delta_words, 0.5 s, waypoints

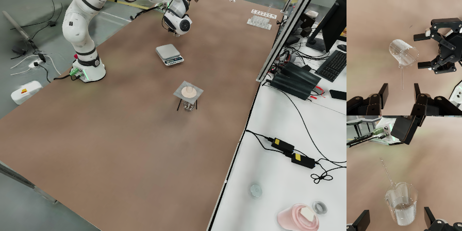R 76 820 1419, -9 58 81, 99 1 10, 88. L 85 731 1512, -45 78 -43, -8 -52 -85, 45. Camera 880, 5 81 58, 100 -6 0

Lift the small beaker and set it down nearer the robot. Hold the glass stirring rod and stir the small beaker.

R right 5 down 19 away 22 cw 2 tipright 1 L left 27 down 36 near 19 tipaway 2 ccw 2 tipright 4
